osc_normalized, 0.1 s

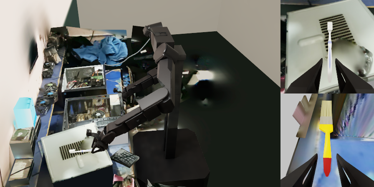R 441 -98 13, 72 8 -69, 11 -99 0, 51. L 571 596 221, 65 -1 -76, 3 -100 3, 36. Base. Camera 421 1689 1324, -8 -82 -56, -100 10 0

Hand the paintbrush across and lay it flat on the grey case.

[0.000, 0.000, 0.000, 0.000, 0.000, 0.000, 0.02, 0.000, 0.000, 0.000, 0.000, 0.000, 0.000, 0.25, 0.000, 0.000, 0.000]
